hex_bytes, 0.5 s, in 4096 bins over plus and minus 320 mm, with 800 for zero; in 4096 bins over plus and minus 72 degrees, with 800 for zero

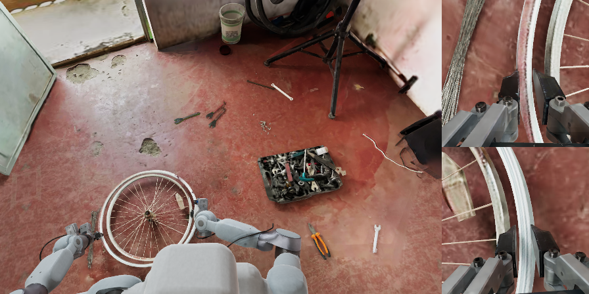R -141 1422 337, -23 90 37, 97 22 6, 16. L -639 1423 208, 1 95 30, 89 -15 42, 14. Camera 1488, 0 89 46, 100 0 0

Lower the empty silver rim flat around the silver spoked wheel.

7EC80D839800800800FFF7EC7F5839800800800FFF
